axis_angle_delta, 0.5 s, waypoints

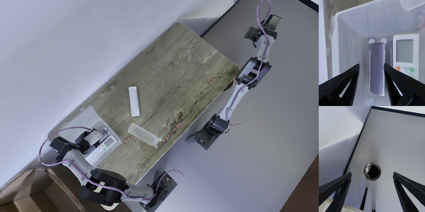R 178 -858 123, 18 -63 -76, -96 -27 0, 88. L 445 268 73, 21 -44 -88, -97 3 -25, 53. Camera 137 68 990, 18 -19 -96, -72 -69 0

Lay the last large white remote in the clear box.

right gripper: 8.7
left position: 1.3 -4.7 7.9; rotation: 0.14 0.61 0.78 11.6; gripper: 7.3
